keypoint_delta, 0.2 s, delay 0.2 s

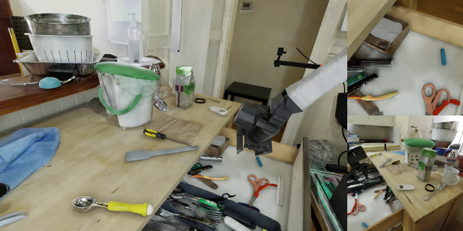R 289 434 590, 3 73 68, 100 3 -8, 63. Camera 412, 2 44 90, 100 -4 0

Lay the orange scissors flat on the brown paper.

R498575421538505509540500470
